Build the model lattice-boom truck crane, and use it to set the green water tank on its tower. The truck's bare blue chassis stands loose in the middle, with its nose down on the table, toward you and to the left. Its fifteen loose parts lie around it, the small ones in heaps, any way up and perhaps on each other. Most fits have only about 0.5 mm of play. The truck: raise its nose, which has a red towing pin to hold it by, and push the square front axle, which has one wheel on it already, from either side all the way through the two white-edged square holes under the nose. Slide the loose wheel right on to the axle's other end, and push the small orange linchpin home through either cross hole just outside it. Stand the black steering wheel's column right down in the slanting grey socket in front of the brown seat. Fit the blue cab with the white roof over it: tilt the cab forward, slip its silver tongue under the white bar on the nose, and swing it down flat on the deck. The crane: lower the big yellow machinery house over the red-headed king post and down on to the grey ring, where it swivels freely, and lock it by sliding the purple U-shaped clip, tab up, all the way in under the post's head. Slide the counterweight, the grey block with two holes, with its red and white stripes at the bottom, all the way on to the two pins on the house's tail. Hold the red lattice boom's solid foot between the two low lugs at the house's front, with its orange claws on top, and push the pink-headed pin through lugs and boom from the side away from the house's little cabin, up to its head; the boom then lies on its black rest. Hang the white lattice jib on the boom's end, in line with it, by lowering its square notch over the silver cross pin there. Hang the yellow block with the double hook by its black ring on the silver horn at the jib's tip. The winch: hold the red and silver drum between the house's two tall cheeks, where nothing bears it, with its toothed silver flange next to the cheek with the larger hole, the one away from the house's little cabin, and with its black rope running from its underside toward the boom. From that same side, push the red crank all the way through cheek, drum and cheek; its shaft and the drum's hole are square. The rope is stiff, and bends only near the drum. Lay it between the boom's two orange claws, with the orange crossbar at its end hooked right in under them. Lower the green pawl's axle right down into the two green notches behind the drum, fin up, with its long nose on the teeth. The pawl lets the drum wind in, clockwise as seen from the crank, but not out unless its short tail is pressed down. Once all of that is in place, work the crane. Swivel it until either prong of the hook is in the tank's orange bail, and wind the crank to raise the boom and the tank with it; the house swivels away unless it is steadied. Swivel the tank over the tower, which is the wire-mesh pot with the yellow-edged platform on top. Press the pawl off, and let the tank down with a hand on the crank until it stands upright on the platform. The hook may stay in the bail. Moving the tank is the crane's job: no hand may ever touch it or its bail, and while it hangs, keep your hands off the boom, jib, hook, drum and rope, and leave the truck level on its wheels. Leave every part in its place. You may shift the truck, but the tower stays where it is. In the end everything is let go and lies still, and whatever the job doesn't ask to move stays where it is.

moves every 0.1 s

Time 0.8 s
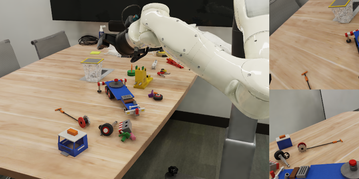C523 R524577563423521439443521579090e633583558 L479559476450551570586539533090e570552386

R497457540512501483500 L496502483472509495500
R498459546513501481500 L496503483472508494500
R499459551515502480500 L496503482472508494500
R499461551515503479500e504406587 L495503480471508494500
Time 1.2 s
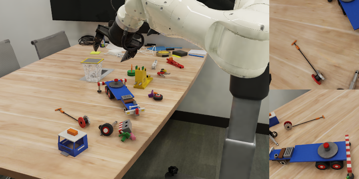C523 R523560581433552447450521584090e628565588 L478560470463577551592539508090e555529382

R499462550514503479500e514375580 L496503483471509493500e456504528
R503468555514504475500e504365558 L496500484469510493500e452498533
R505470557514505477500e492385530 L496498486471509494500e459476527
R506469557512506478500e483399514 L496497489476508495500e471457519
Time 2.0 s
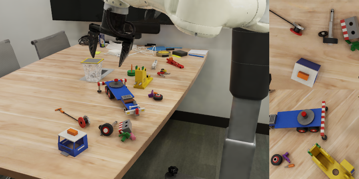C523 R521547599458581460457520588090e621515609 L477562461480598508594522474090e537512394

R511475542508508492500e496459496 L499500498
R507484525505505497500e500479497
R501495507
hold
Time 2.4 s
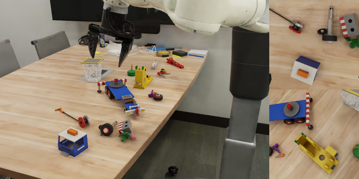C523 R523540609461586469464517592090e620505608 L477562460480598506594521473090e536511395

hold
hold
hold
R499505493500500500460 L499507499501500498472
R498509486501500500460 L499515499502500497472
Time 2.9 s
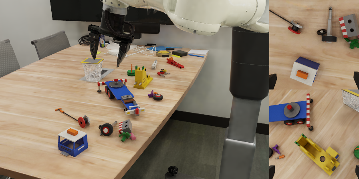C523 R523542607460586469464517592066e621504608 L477563460481598507594520473072e536512395

R498518470502500500460 L498533498504500493484
R497525457502500500464 L497547497506500490500
R499531449503499500477 L496557495506499488500
R497532446503499501491 L496561495507500488500e494512506
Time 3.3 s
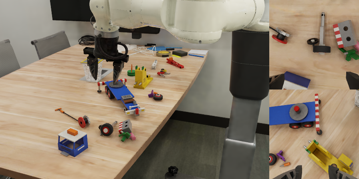C523 R520552590458587473465512593022e623499607 L475582460495599516596509473063e535517396

R497533443502498500500 L496560496507500488500e492512509
R497533443502498500500 L496557493505499488500
R495532443503498501500 L496549496505499490500
R496532442503498501500e476490496 L496542496504499492500
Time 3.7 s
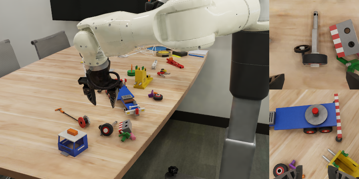C523 R517565567456587476464508593022e618500607 L474603459510596525596497472063e531522400

R497533442e469487494 L497533497503500493500
R498534445503499500500 L498527498503500494500
R497534445503499500500 L499518498502499496500
R498535443503498499500 L500512498
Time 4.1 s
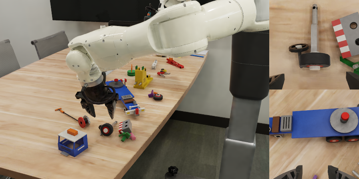C523 R515576548455587479464504593022e605496604 L473612458516595528596492472063e529526405

R497534443503498500500 L500505500
R497533443503498500500 L500502500
R498533443502499500500e447520474
R496532444502499501500e449527470
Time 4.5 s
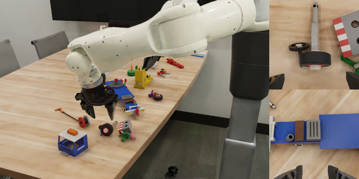C523 R513591522454587483464499593022e580500592 L473613458516594528596492473063e528527405

R496532444502499501500
R495531445
R496527453502499500500
R496523460
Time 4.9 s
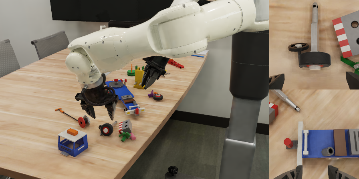C523 R511603502453587485463496593022e564510577 L473614458517594528596491473063e528527405

R497517468501500501500e482523474
R497514474e487521479
R498510482
R498505489501499500500
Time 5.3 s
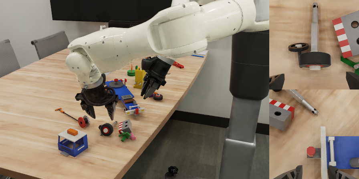C523 R510608493452587486463495593022e559516569 L473614458517594528596491473063e528527405

R499502495
R500500498
hold
hold
L502511504
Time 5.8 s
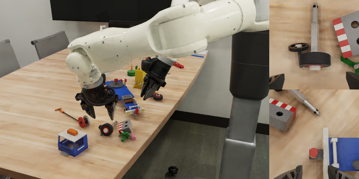C523 R510609492452587487462494592022e558516568 L473614458516594529596492473063e528527405

L504520507
L506522507
L505518504
L504514503
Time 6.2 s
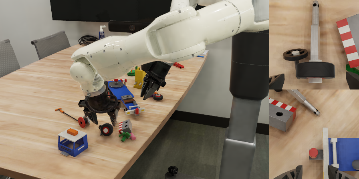C523 R510609492452587487462494592022e558516568 L474622461516594529596492473063e528530407

L503511502
L502508502
L501507502
L501507502
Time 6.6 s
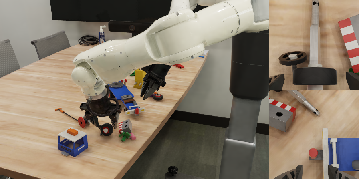C523 R510609492452587487462494592022e558516568 L475625462516594529596492473063e527531408

L502507501
L502507501
L501506501
L501503501500500500471
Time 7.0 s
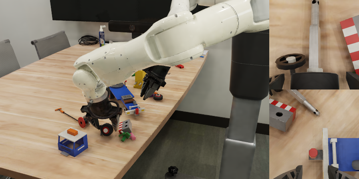C523 R510609492452587487462494592022e558516568 L475627463516594529596492473063e527532409

L501501500500500500471
L501500500500500499483
L501500499500500499489
L500500499500500500489
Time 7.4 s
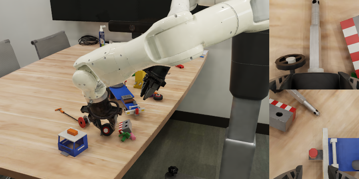C523 R510609492452587487462494592022e558517568 L475628463517594529596491473046e527532409

L500500499500500500489
L500501500
L500501500
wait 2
R494510498 L500490500
R489518497499501500500 L500482500
R490520498 L498479500
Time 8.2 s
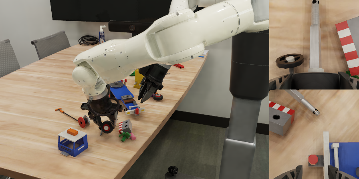C523 R507612492452587486463494593022e557519566 L476625462517594529596491473046e527531408

R495512499 L499487501
R496510498 L499495501
R495511498 L499498500
R495511498 L499498500
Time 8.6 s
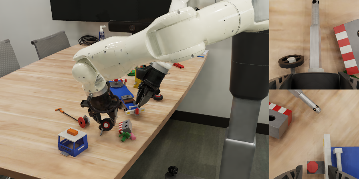C523 R504617491452587486463495593022e557522564 L476622463517594529596491473046e528530407

R497508499 L499498500
R498506499 L499498500
R498506499 L499498500
R498506498
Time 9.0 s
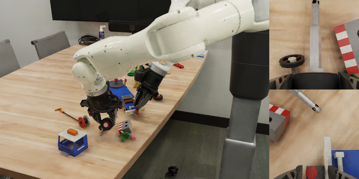C523 R503619491452587486463495593022e556523563 L475622463517594529596491473046e528530407

R499507498
R499506499
R498506499
R499504499
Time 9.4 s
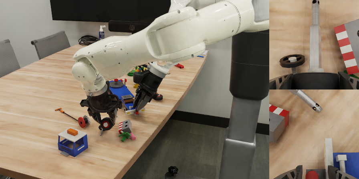C523 R502621490452587486463495593022e556524562 L475621463517594529596491473046e528530407

R501503499500499500479
R501501499500499500479
R501501500501500500489
R501501500501500500489
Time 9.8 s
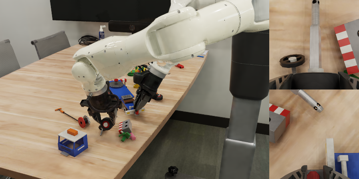C523 R502621490452587486463495593012e556524562 L475621463517594529596491473046e528530407

R500501500500500500489e501504501
Re501504502
hold
hold
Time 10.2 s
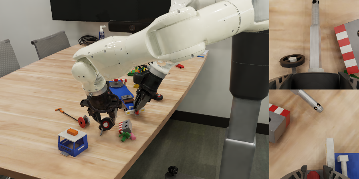C523 R502621490452587486463495593012e556525563 L475621463517594529596491473046e528530407

hold
R501494501497500499490
R501486503494500498490
R505486504495497498490
R509490505497495500490
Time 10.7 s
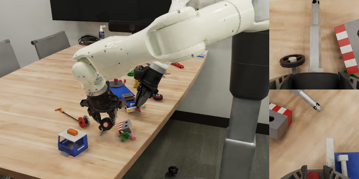C523 R504618491455587481462500592012e558523567 L475621463517594529596491473046e528530407

R514495507498493500490
R516497508499492500490
R509498505500495501490
R508498505500496501490
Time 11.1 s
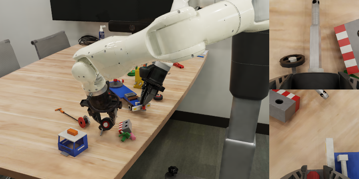C523 R509617494457587475453502588012e560520572 L475621463517594529596491473046e528530407

R509498506500495500490
R509498506500495500490
R505498504
R504498503500498501490
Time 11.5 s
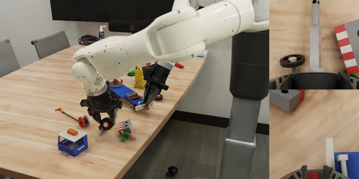C523 R513617496458587473448502585012e562519575 L475621463517594529596491473046e528530407

R504498503500497501490
R504498503
R503498503500498500490e505503507
R503498503500498500490e505503507
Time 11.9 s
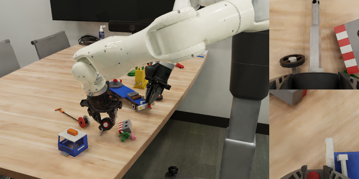C523 R515617497459587472445502583012e563519577 L475621463517594529596491473046e528530407

R502498503500498501490
R502498503500498501490
R501498502
R499498501
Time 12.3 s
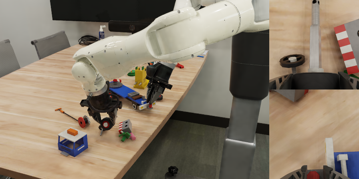C523 R516617498460587471443502582012e564519578 L475621463517594529596491473046e527530407

R498498500
R498498500
R498498500
R498498500
R499498500
R499498500
R499499500
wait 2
L500493505502504501490
L500486510504508501490
L499474525508515503490
L499467537511521504490
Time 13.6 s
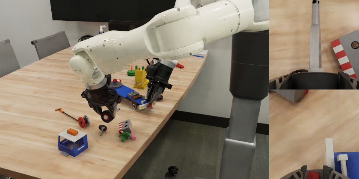C523 R516617498460587471443501582012e564519579 L476614469520592533590497457046e526529409

L499482549513524505490
L498502554514525506490
L500529545514524506490
L500546533514522507490
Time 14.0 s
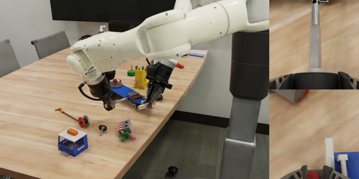C523 R516617498460587471443501582012e564519579 L475617489525586544567518428046e522533420

L503543518509515504490
L506529512505509502490
L505513508503504502490
L507506506
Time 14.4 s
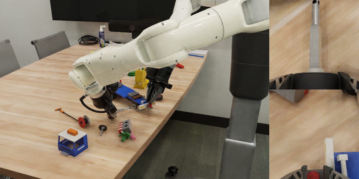C523 R516617498460587471443501582012e564519579 L477627494527584547557525422046e522539427

L505501503
L504501502
L502502500
L501502500
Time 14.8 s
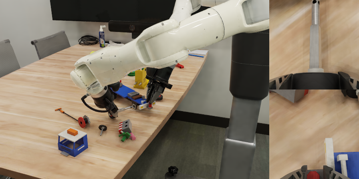C523 R516617498460587471443501582012e564519579 L478627495527584547557526422046e522539427

L501501500
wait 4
L500501500497500499490
L500501501495500498490
L501499504
L504499504
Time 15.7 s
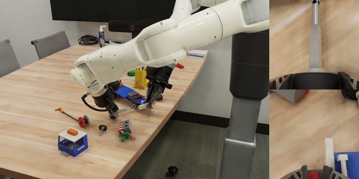C523 R516617498460587471443501582012e564519579 L478628496529585544558521421046e521539429

L503500502
hold
hold
hold
L501499501
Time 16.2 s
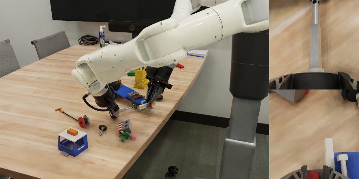C523 R516617498460587471443501582012e564519579 L479628496529585544558521421046e521539429

L502499502
L501499502
hold
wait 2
L501499502
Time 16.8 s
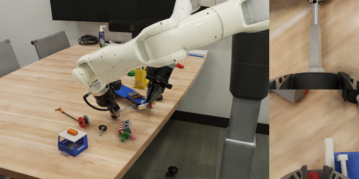C523 R516617498460587471443501582012e564519579 L479627497529585544558521421046e521539428

L503500503
L505500503
L505500502
L503500502
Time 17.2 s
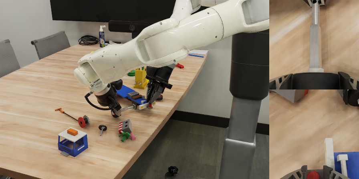C523 R516617498460587471443501582012e564519579 L481627498529585544558521421046e521539428

L502500501
hold
hold
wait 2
L504500502
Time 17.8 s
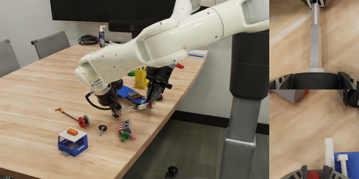C523 R516617498460587471443501582012e564519579 L481627498529585544558521421046e521539428

L508500505
L509500506
L508500506
L507500505
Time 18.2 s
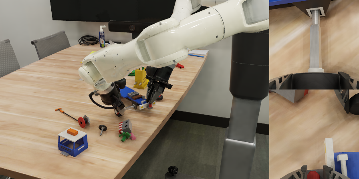C523 R516617498460587471443501582012e564519579 L484627500529585544558521421046e522538426

L507500504
L506500504
L506500504
L505500503
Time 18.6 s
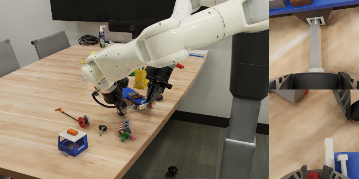C523 R516617498460587471443501582012e564519579 L486627502529585544558521421046e522538426

L503500501
hold
hold
hold
L503501502
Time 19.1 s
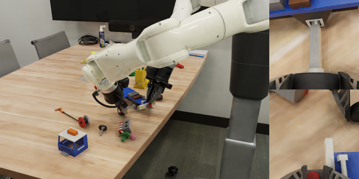C523 R516617498460587471443501582012e564519579 L487627502529585544558521421046e522538425

L505501504
L505500503
L505500503
L506500504501500500490
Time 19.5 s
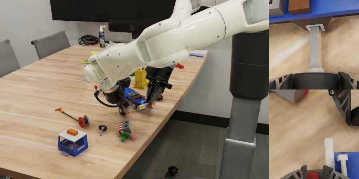C523 R516617498460587471443501582012e564519579 L488627503528585544558521421046e522538425

L506500504
L506500504
L505500504
L505500504
L505500504
L505500504
L505500504
L505500504
L505500504
L505500504
L505500504
L505500504
L505500504
L505500504
L504500504502501501490
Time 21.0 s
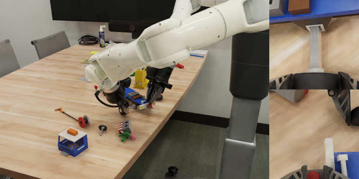C523 R516617498460587471443501582012e564519579 L488627503527585544558522422046e522538424

L503499503504501503490
L504499502500500498490
L505501501495499493490
L503501502500500497490
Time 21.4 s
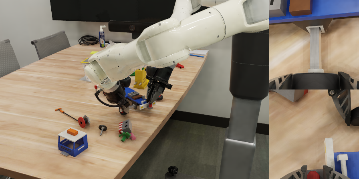C523 R516617498460587471443501582012e564519579 L489627503529585544559520422046e522538425

L502502503507502502490
L502501503502502500490
L500499501493502497490
L500499500496500499490
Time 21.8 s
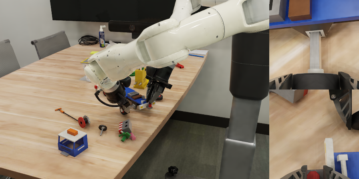C523 R516617498459587471443501582012e564519579 L489627504530585543557520421047e522539426

L502500500502499502490
L502500500502499502490
hold
hold
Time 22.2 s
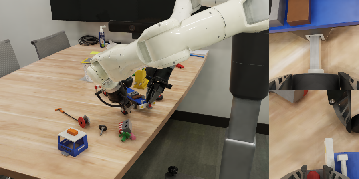C523 R516617498459587471443501582012e564519579 L490627505529585545558522421046e522538424

L498500498
L498500498
L498500498
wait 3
L504500502
L508500505
L511500508
